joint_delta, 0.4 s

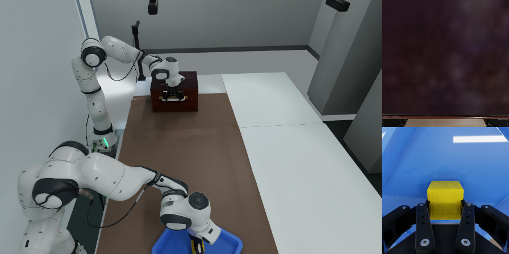R joints 3 14 -6 -121 3 136 -9, 574 -434 40, 0 0 -100, 8 -100 0, 44. L joints 10 -5 -1 -133 5 129 -79, 483 545 115, 0 7 -100, 100 -3 0, 87. Camera 518 -905 1111, 5 76 -65, 100 -6 0

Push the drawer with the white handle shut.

R499499500502500496499535 L487476480495498482468501
